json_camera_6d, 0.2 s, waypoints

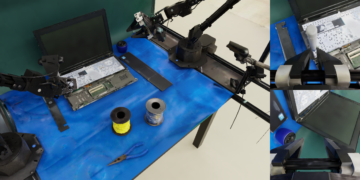R -21 -283 1069, -87 42 25, -41 -36 -84, 45. L -317 -24 923, -15 -12 98, 98 -14 13, 5. Camera 747, 0 -68 -73
{"right": {"position": [-0.021, -0.283, 1.069], "rotation": [0.258, 0.835, -0.486, -0.413, -0.360, -0.837], "gripper": 0.045}, "left": {"position": [-0.317, -0.024, 0.923], "rotation": [-0.119, -0.983, -0.136, 0.982, -0.137, 0.132], "gripper": 0.005}}

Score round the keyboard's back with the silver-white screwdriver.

{"right": {"position": [-0.021, -0.283, 1.069], "rotation": [0.257, 0.835, -0.487, -0.413, -0.361, -0.836], "gripper": 0.045}, "left": {"position": [-0.317, -0.021, 0.928], "rotation": [-0.120, -0.983, -0.138, 0.982, -0.138, 0.131], "gripper": 0.000}}
